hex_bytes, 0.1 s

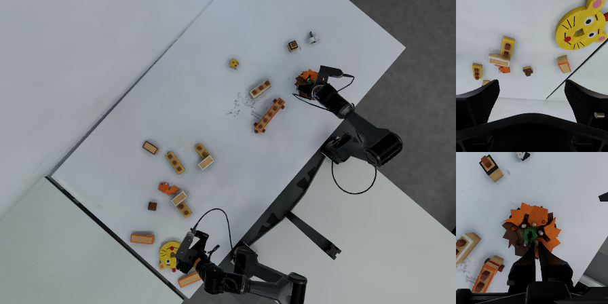R 336 1264 301, 5 96 27, 98 0 -20, 6. L -156 1170 -284, -50 82 29, -51 0 -86, 100. Camera 1340, 0 100 4, 100 0 0

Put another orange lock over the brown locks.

8157F87DF800800800CFA800800800800800800000
